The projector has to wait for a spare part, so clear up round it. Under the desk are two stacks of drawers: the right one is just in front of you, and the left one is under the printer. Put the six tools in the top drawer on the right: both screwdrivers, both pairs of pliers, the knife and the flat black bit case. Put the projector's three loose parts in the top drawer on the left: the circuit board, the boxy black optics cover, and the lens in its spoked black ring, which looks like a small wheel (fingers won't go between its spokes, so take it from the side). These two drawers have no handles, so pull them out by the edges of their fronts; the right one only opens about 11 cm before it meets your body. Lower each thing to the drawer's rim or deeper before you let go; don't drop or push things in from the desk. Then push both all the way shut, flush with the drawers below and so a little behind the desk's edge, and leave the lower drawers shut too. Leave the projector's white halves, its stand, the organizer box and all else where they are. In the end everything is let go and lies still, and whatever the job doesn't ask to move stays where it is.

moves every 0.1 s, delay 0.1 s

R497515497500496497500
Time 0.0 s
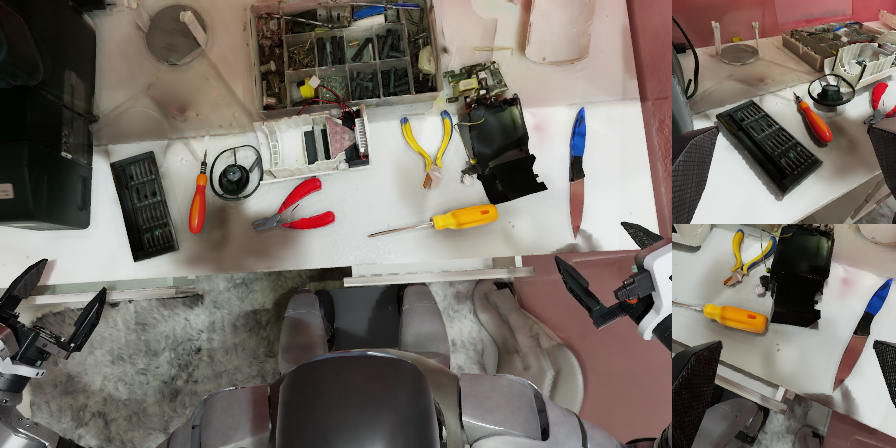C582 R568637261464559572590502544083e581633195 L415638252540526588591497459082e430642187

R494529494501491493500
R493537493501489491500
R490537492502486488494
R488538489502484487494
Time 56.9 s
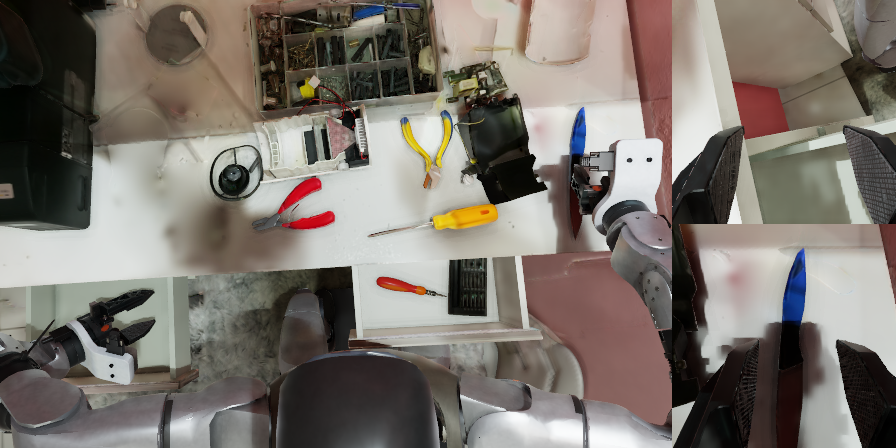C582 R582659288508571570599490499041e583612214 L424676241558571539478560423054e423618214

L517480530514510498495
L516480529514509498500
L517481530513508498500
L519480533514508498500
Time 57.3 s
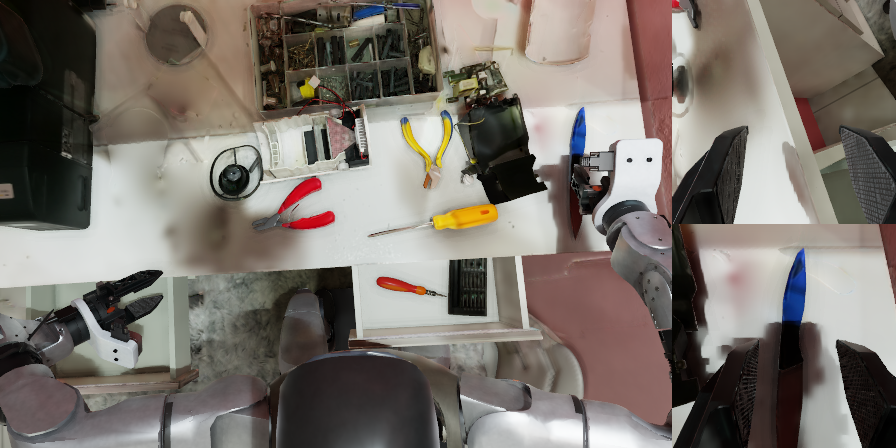C582 R582659288508571570599490499041e583612214 L429672249563566541471569434050e423617215

L521478538516508498500
L523480539516507498500
L524481540516506498500
L523481540516505498500
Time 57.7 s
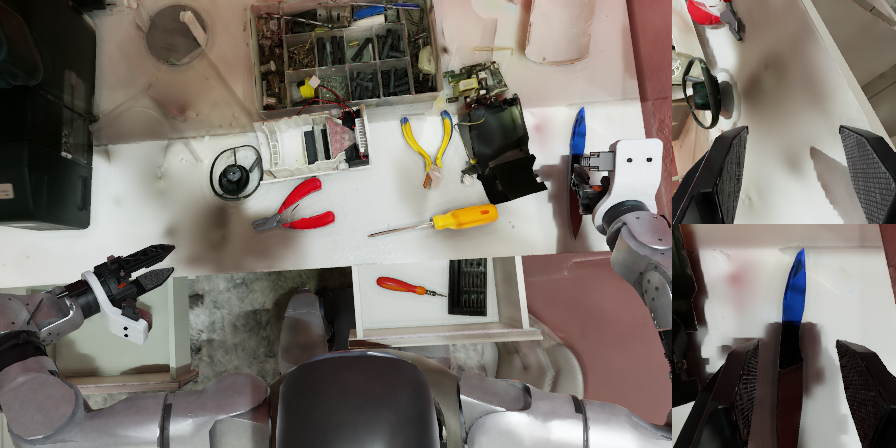C582 R582659288508571570599490499041e583612214 L436667260568559544467578447050e423618216

L518483532513503498500
L515485528511502500500
L514488527510501500500
L515488527510500500500
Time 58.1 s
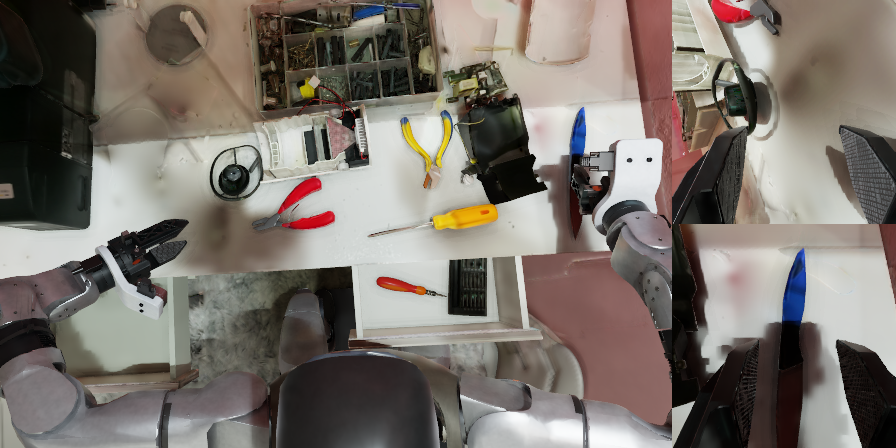C582 R582659288508571570599490499041e583612214 L441666268568556547464582455050e423620217

L513488523509500500500
L511488520509500500500
L509488518508500500500
L509488516508501499500
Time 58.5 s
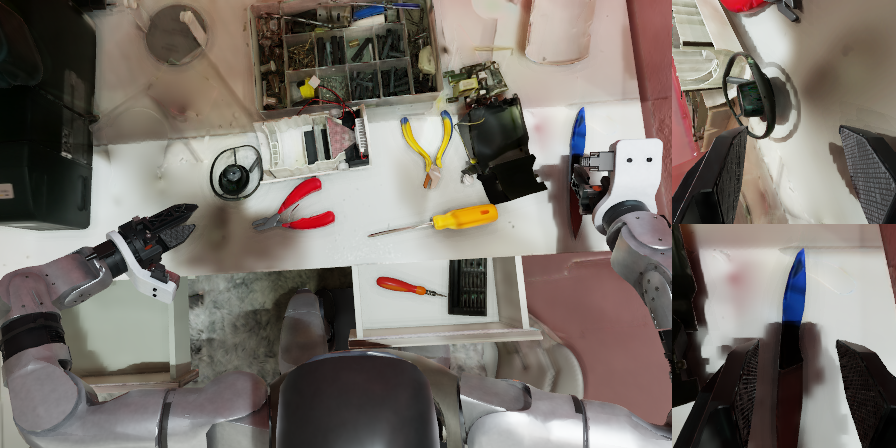C582 R582659288508571570599490499041e583612214 L443666273566555550463583458050e423620218

L509487515507501499500
L509487515507501499500
L509487516507500499500
L508487514507501498500
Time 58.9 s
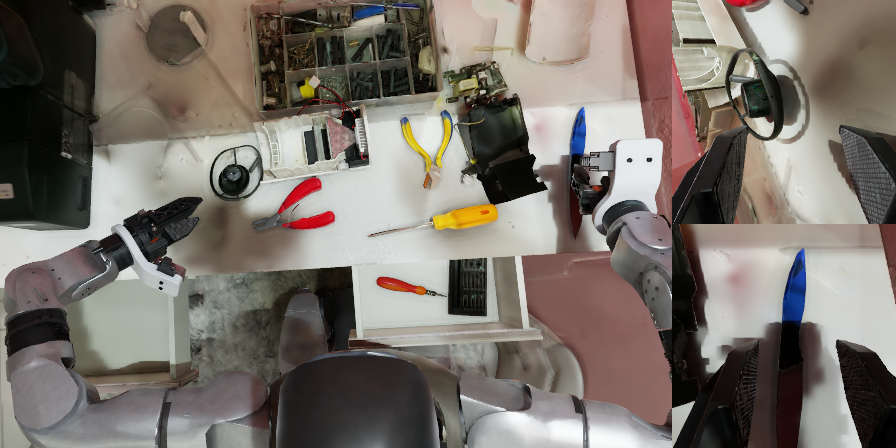C582 R582659288508571570599490499041e583612214 L445666276566555552462583460050e423621218

L507486511507501498500
L505486509506501498500
L504487508506500499500
L504487507505501499500
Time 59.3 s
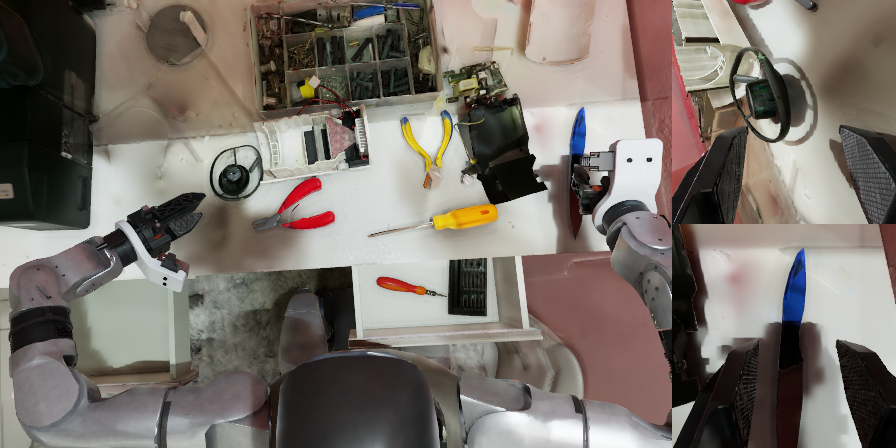C582 R582659288508571570599490499041e583612214 L445666277566554552462584461050e423621219

L504487507505501498500
L503489506504501498500
L502494504
L502496503
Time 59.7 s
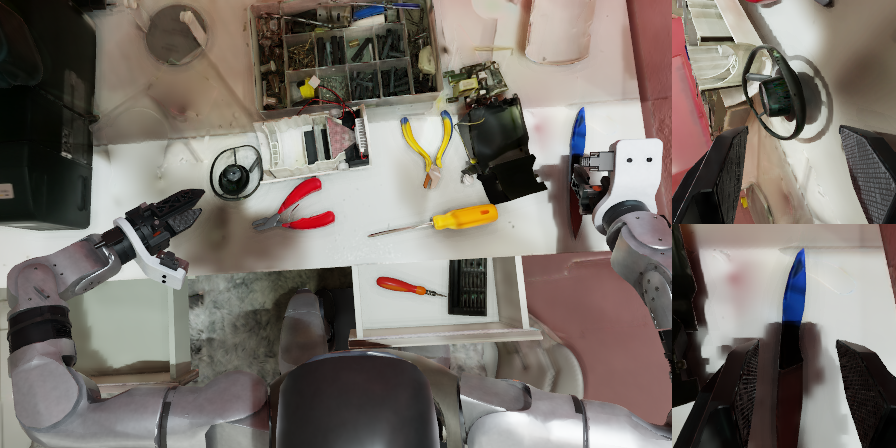C582 R582659288508571570599490499041e583612214 L446663278567552554462586464050e423621219

L501498501
hold
hold
hold
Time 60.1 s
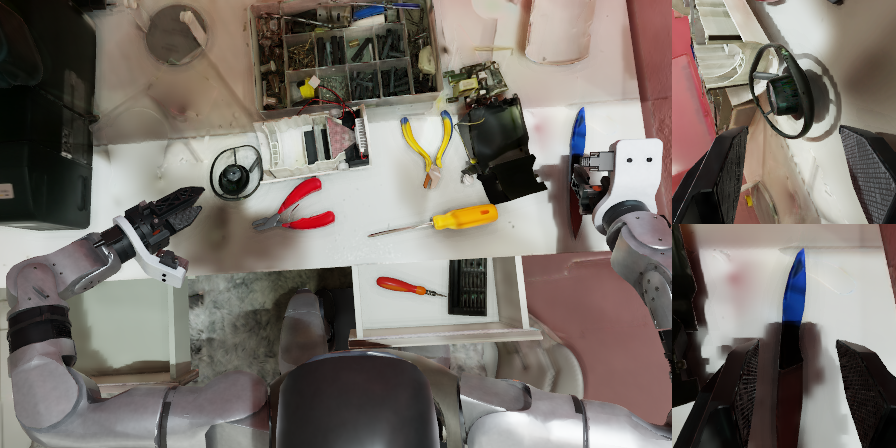C582 R582659288508571570599490499041e583612214 L446663278567551554463586465050e423622219

hold
L509508510502499500500
L518515520504498500500
L514513516503498500500
L508509510
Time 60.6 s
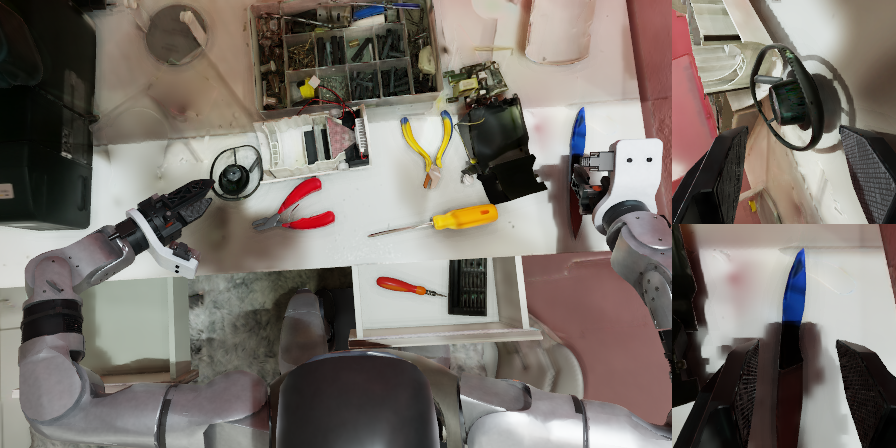C582 R582659288508571570599490499041e583612214 L451665283567548556464588469050e423624220

L505508508
L506507506
L504504504
L501500502500499500471
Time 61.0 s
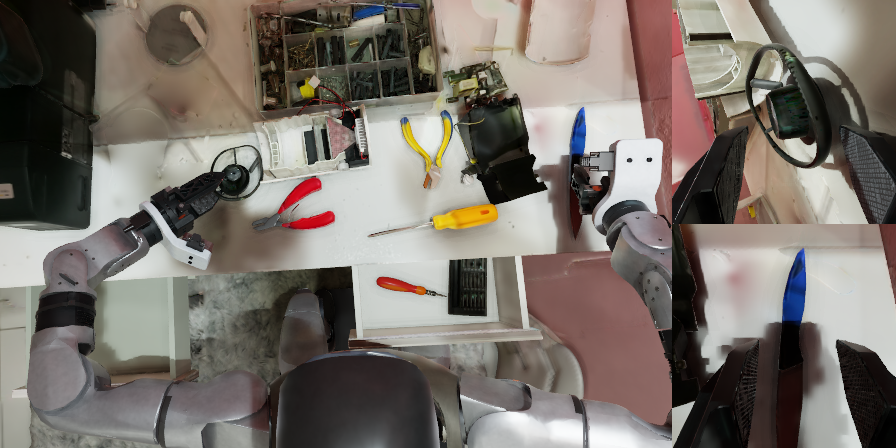C582 R582659288508571570599490499041e583612214 L452667285566548557464588468050e423625222

L501498501500499500471
L501498501500500500464
L500499500500500500477
L499501500500500501486
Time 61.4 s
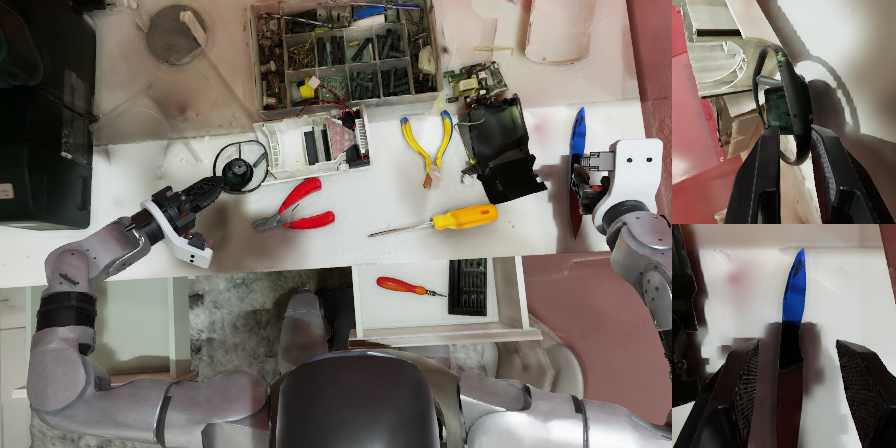C582 R582659288508571570599490499041e583612214 L453666286567547558465588469014e423625222

L499503499499500501487
L499503499499500501487
L495498496
L491493493
L490478492
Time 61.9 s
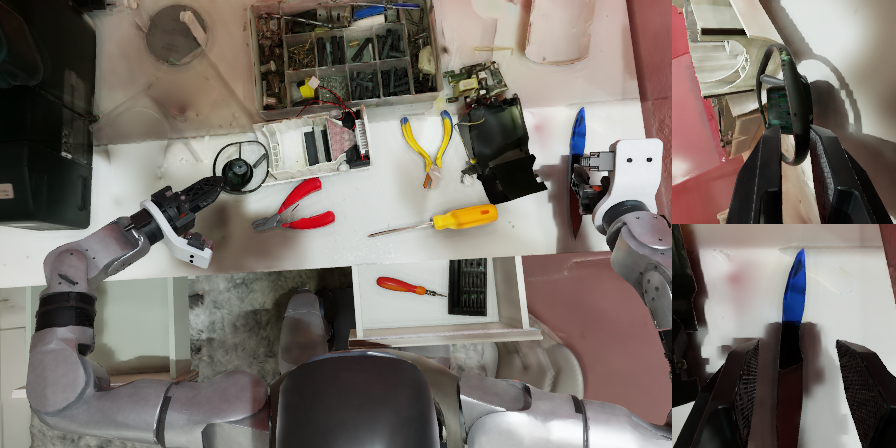C582 R582659288508571570599490499041e583612214 L452665285567548557464588469012e423624221

L491467494500499500488
L496472498501499498490
L500482501502500497491
L501493502501500498491
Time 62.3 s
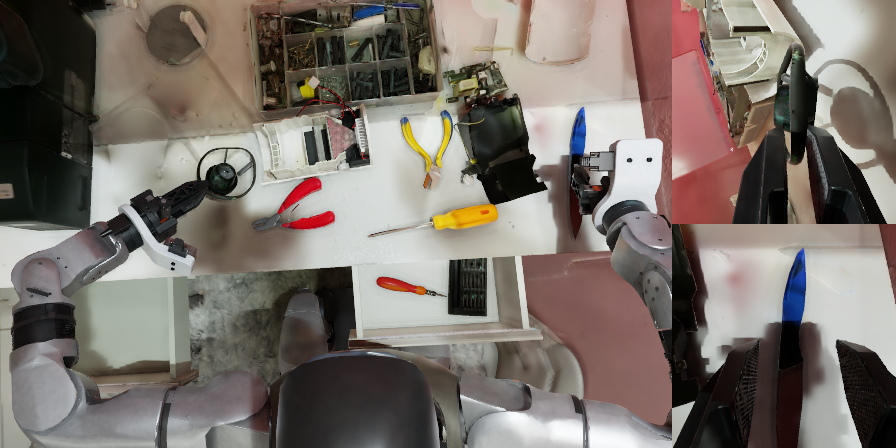C582 R582659288508571570599490499041e583612214 L450659282566550557463587467010e423620219

L501494503502500498491
L501494503
L501494503
L501495502
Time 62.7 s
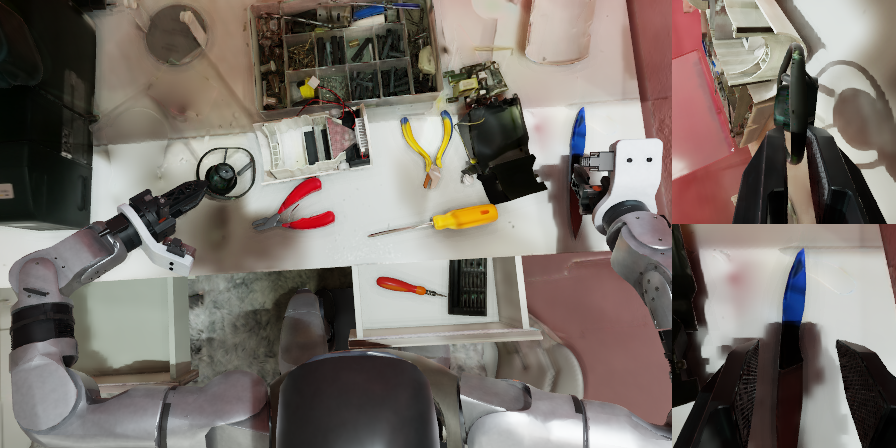C582 R582659288508571570599490499041e583612214 L449658283566549557463587467010e423620219

L501497501
hold
hold
hold
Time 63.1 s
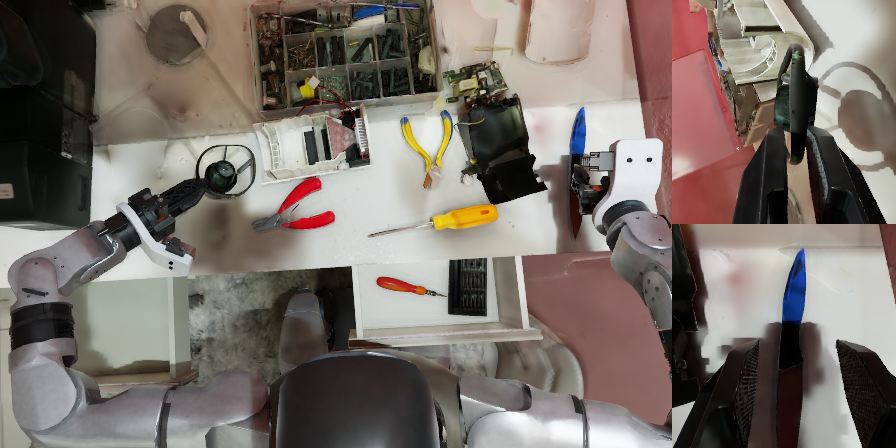C582 R582659288508571570599490499041e583612214 L450657283567548558464588468010e423619218

hold
L487500492498496500491
L475500483496493500491
L466500477495491500491
L476501483496493499491
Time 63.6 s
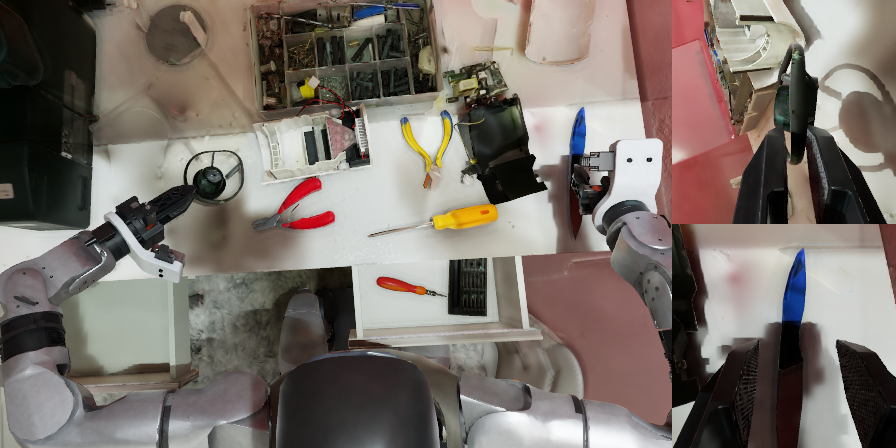C582 R582659288508571570599490499041e583612214 L443656279563548561468588464010e423617216

L475503481495493500491
L471504478495491500491
L463504473494489500491
L473505479495492500491
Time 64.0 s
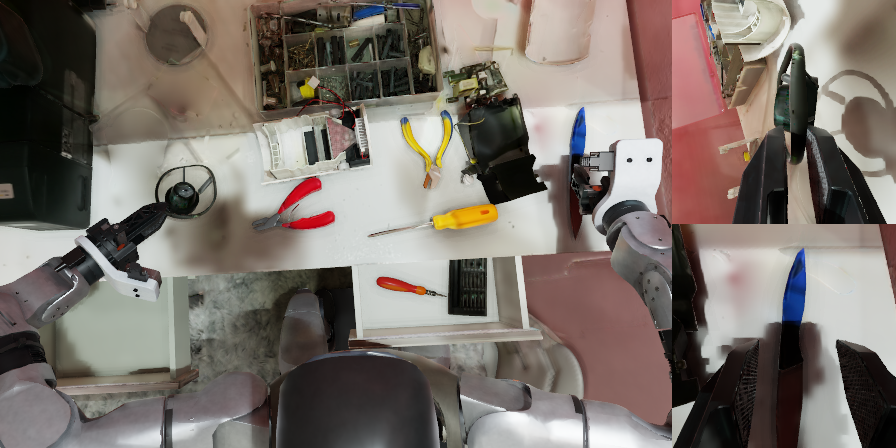C582 R582659288508571570599490499041e583612214 L434655273557549566473587458010e424613214

L473505478495491500491
L469505475495489500491
L462506471493487501491
L471507477494490501491
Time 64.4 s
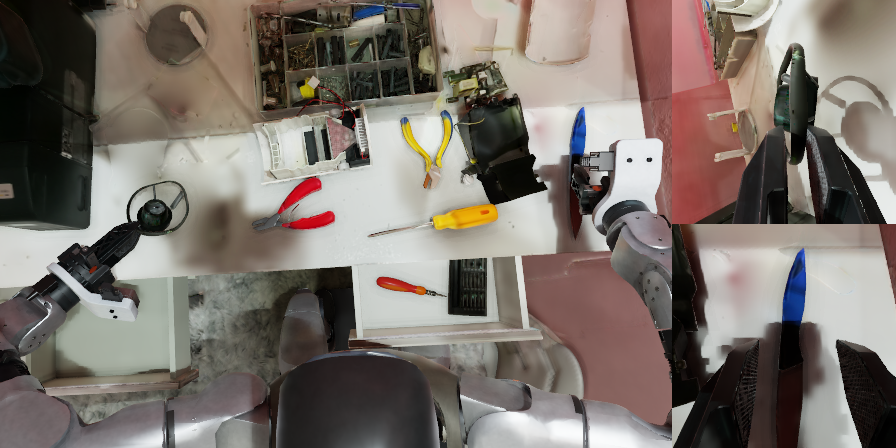C582 R582659288508571570599490499041e583612214 L424655266551549571480587454010e425612212

L471506475494488502491
L468506471494486501491
L463506469494484502491
L463506467494483502491
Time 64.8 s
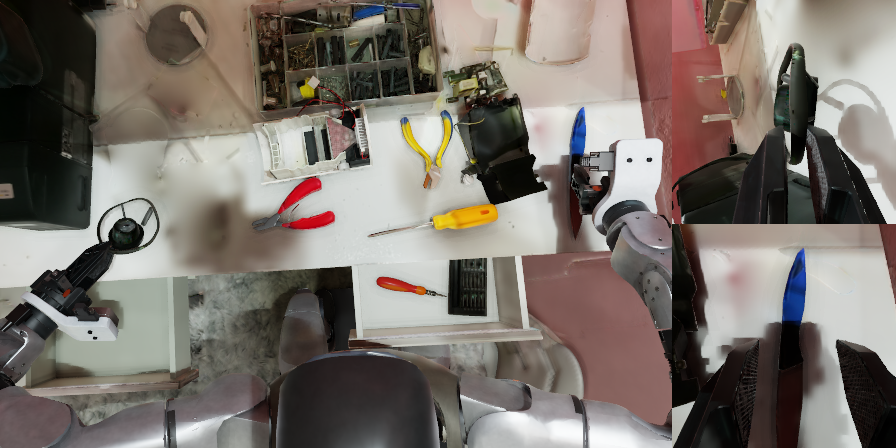C582 R582659288508571570599490499041e583612214 L415654260540550577488586450010e425611212

L463507465494482502491
L469507469494484502491
L468506468495482504491
L468506467495480504491
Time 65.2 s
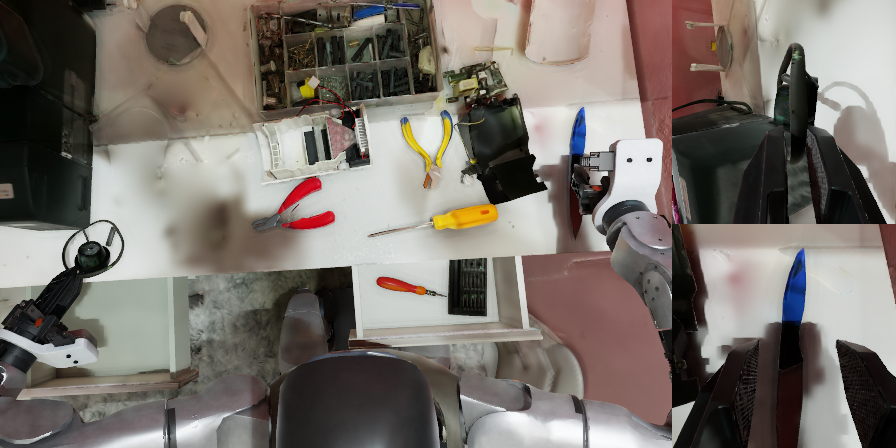C582 R582659288508571570599490499041e583612214 L405655251525552582497585447010e425612211

L474503474496484504491
L474504473496483504491
L470504469496480505491
L466507463494477506491
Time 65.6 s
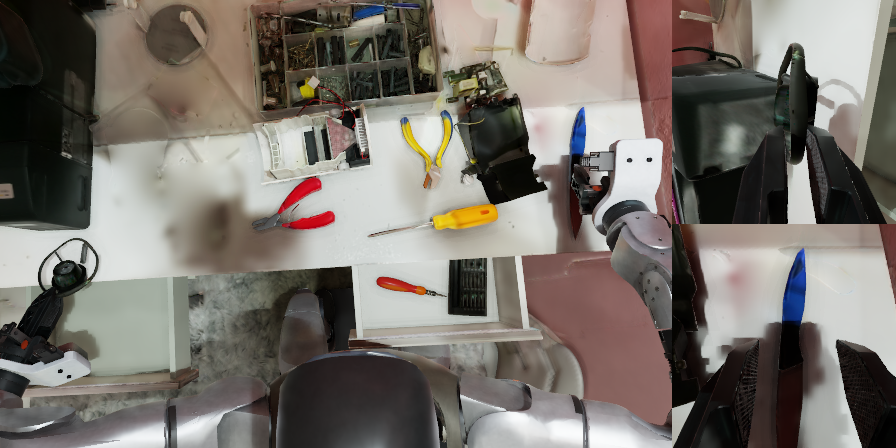C582 R582659288508571570599490499041e583612214 L396656244505552585506585448010e425612210

L466509462494476506491
L467514461493476505491
L468518460492476504491
L478513470492484503491
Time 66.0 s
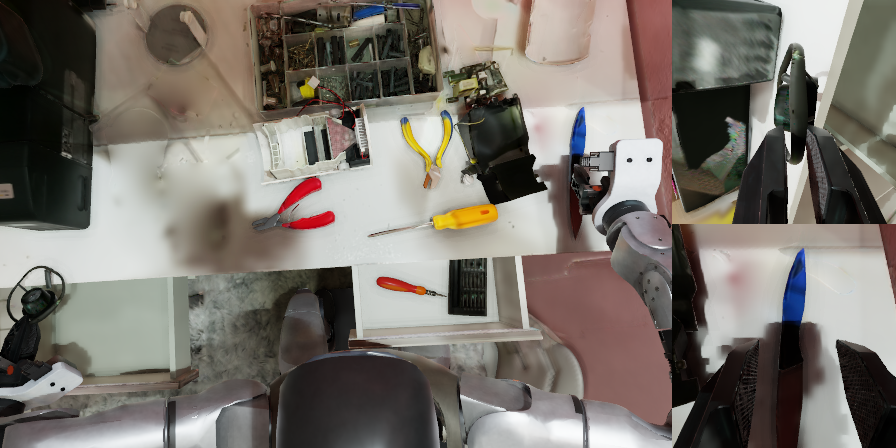C582 R582659288508571570599490499041e583612214 L384660234478553582519585450010e424615210

L480516471491486503491
L480523469490485502491
L481524468489485502491
L483525472489487502491
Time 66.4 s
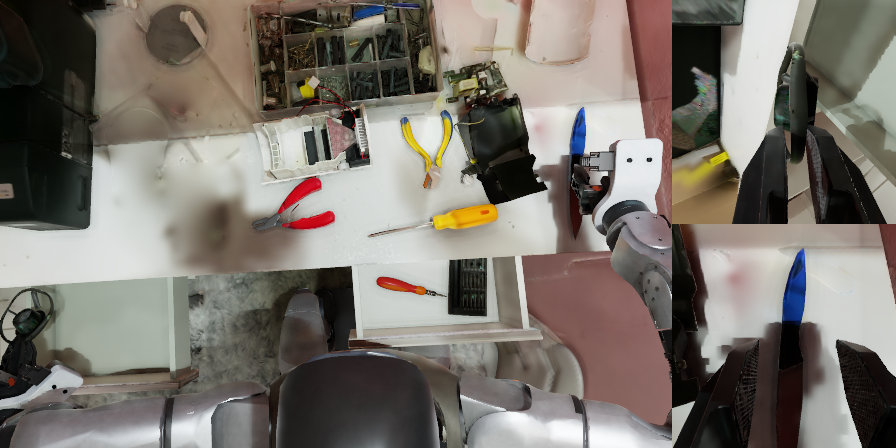C582 R582659288508571570599490499041e583612214 L379667228466556576525583450010e423619209

L485531472488487500491
L487538470487487499491
L489526475489490500491
L490527477488491499491
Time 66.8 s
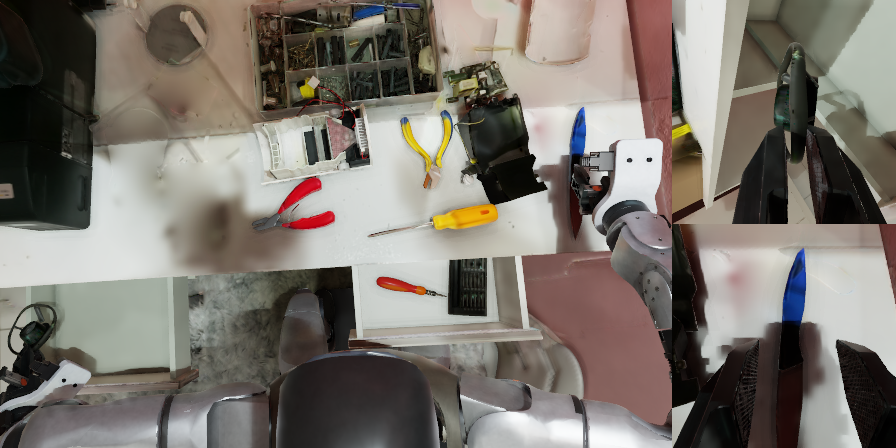C582 R582659288508571570599490499041e583612214 L375678224457561567534579449010e422624208

L491532477487490498491
L491539477486489497491
L490538479487489498491
L490539480487490497491
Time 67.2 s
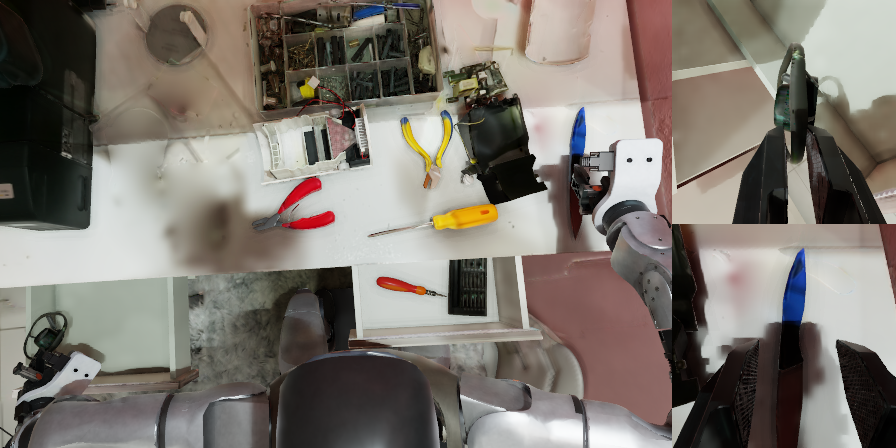C582 R582659288508571570599490499041e583612214 L374693221453570554546572448010e422630208

L491524483489494499491e501511493
L491518485490495499491e501508493
L493520488490495498491
L495522490490496497491
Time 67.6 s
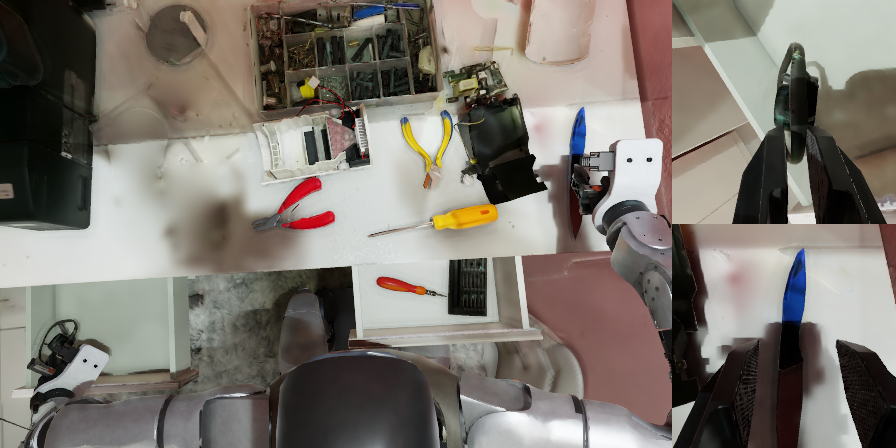C582 R582659288508571570599490499041e583612214 L372701219452574547553567447010e423635206

L494519488491496499491
L494509488492498500532
L495502488493500501532
L497499488494501501523
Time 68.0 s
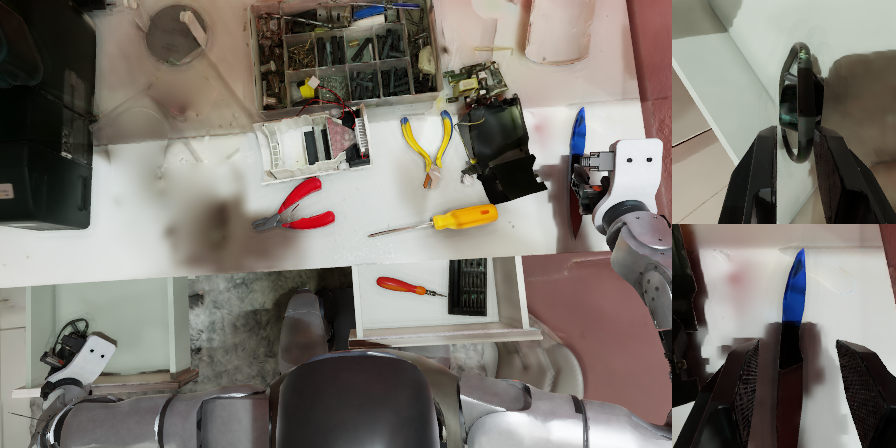C582 R582659288508571570599490499041e583612214 L371706219452577542557564448036e423640206

L498499487494501501505
L498499487494501501500
L499500487494501500500
L499500489495501500500
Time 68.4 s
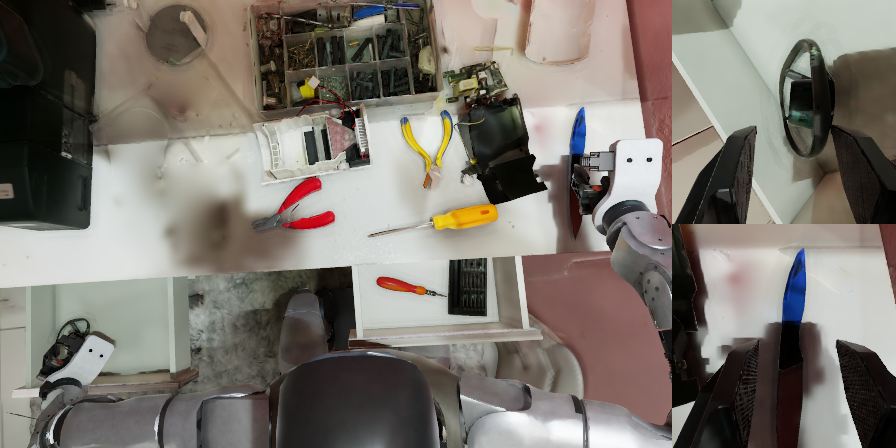C582 R582659288508571570599490499041e583612214 L371706218451577541556563447040e423637206

L504479490497503500500
L510460490499503499500
L518451488500504496513
L525457487500504493513
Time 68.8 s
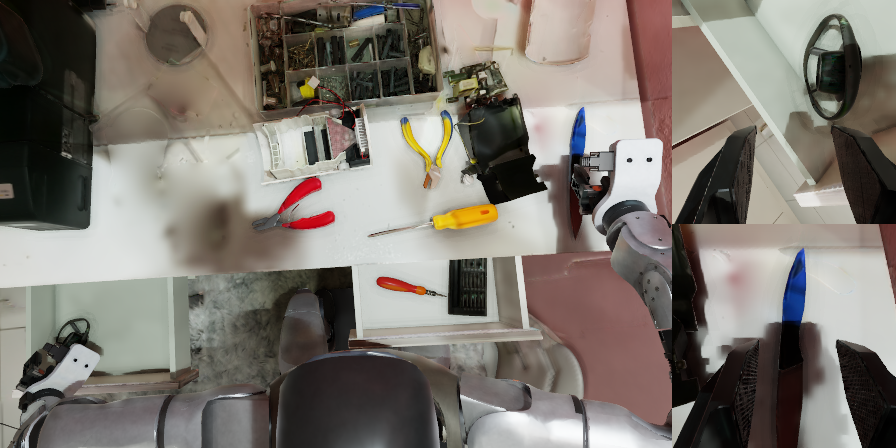C582 R582659288508571570599490499041e583612214 L371692216451576542553565445047e422628208

L524454491501505494520
L522452492501505494514
L522452493501505494522
L520450494502505494516
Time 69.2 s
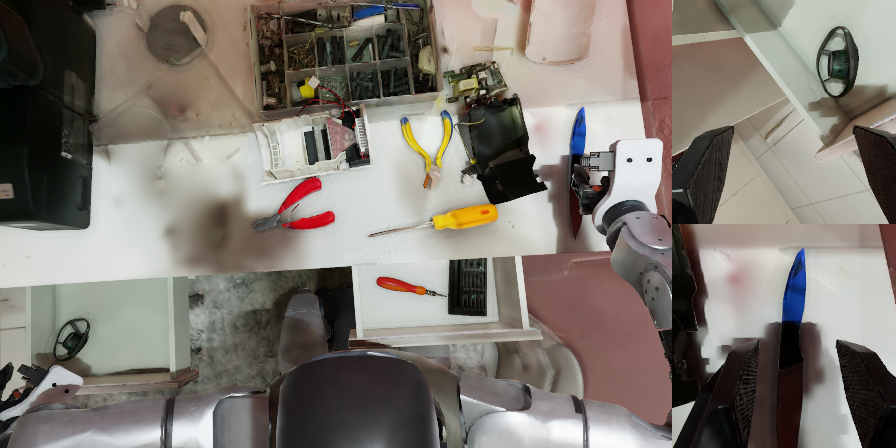C582 R582659288508571570599490499041e583612214 L376673214456577547551564443074e424615209

L515469495501503495508
L508488496500501497500
L503498497
L502501496
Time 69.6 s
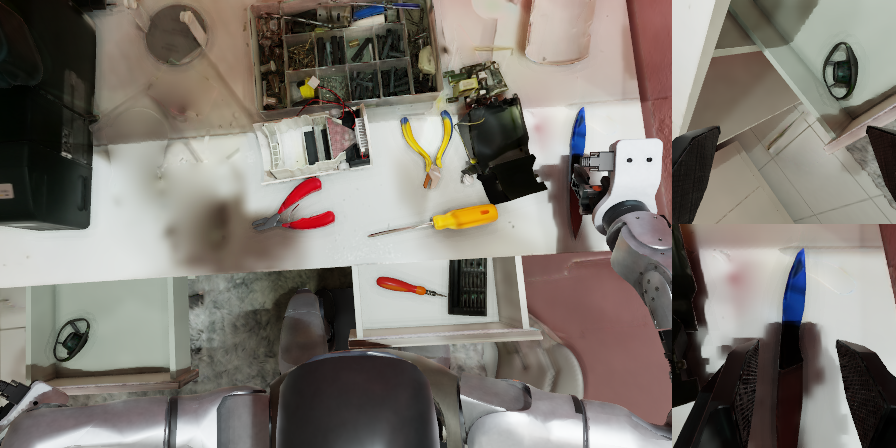C582 R582659288508571570599490499041e583612214 L379665214460577550551564443081e425612210

L502501496
L502502496
L501501497
L501500498
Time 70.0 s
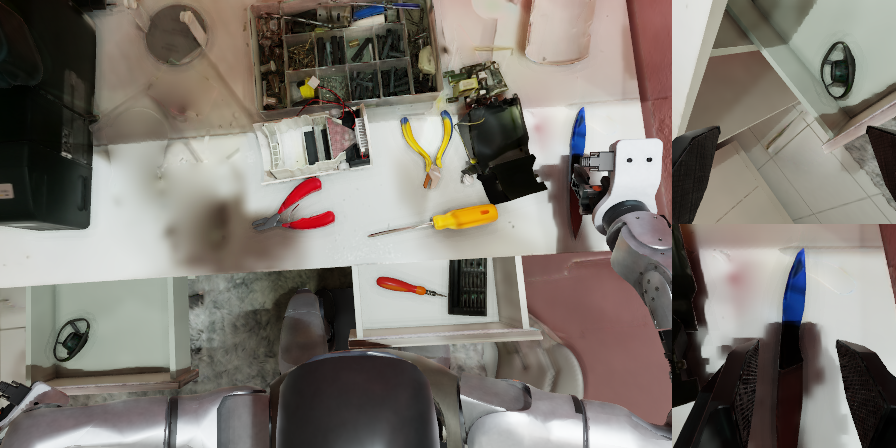C582 R582659288508571570599490499041e583612214 L380665213460577549552563442081e425611210

hold
hold
hold
hold
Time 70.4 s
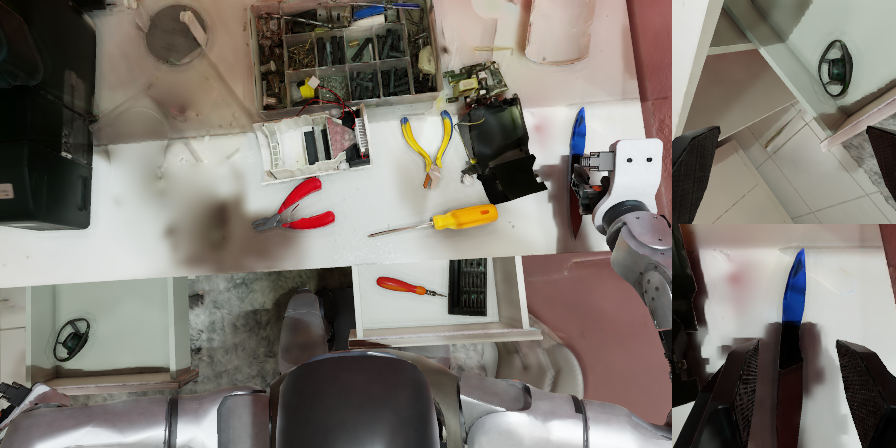C582 R582659288508571570599490499041e583612215 L380665213460578549552563442081e425611210

R501513507
R502526514
R503533517
R504528513
R505524509
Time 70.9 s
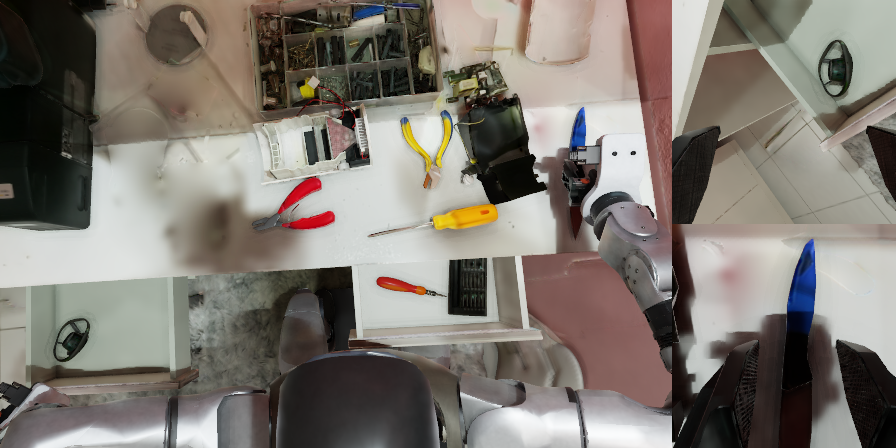C582 R583668293508571570599490499041e582612221 L380665213460578549552563442081e425611210

R502517505
R501511504
R501505502501501500460
R501503501500501500460
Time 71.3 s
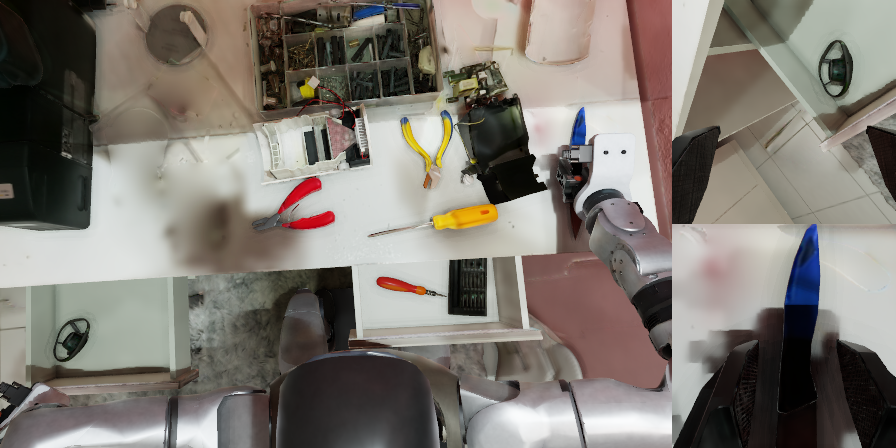C582 R583673294508571570599490498026e581612225 L380665213460578549552563442081e425611210

R500502500500500500475
R500503499499500500481
R500502499499500500481
R500502499499500500481
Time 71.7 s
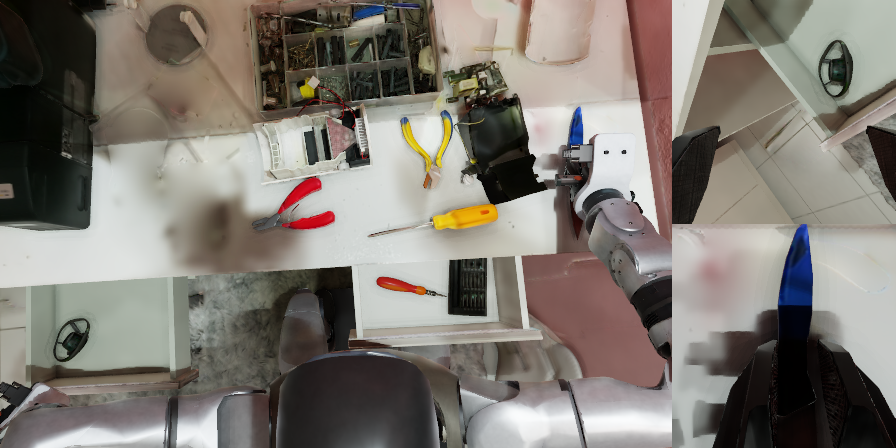C582 R583673295508570571599490498020e581612225 L380665213460578549552563442081e425611210

R500495499
R500487499
R500476499
R504467499502500499490
R504476499
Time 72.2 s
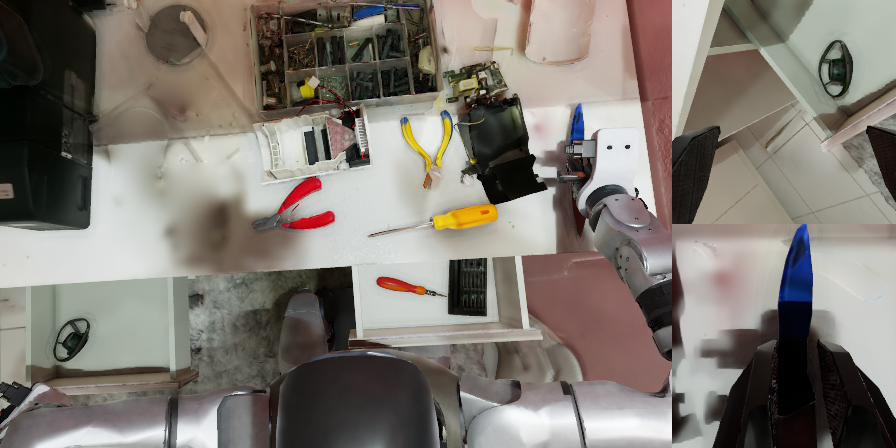C582 R583666295508571570600490499020e581611223 L380665213460578549552563442081e425611210

R502488499
R502495500
R502495501
R503495501
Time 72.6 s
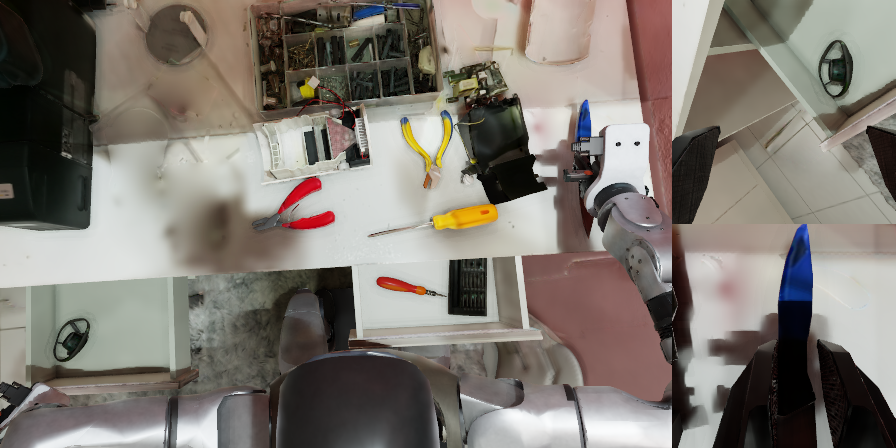C582 R583665294507572569599490500020e582611221 L380665213460578549552563442081e425611210

R502495501
R501496501
R501498500
hold
